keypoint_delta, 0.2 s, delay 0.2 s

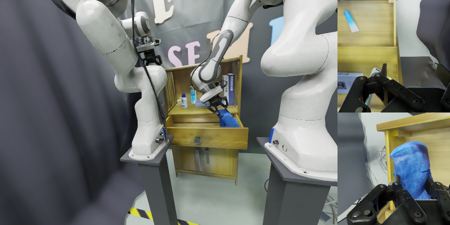R 329 302 770, 47 85 -21, -79 52 33, 43. L -108 -23 942, 4 99 14, -95 0 30, 88. Camera 348, -4 30 95, 99 14 0

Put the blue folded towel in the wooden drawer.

R447590519472520515531481492 L500500500500500501500500501
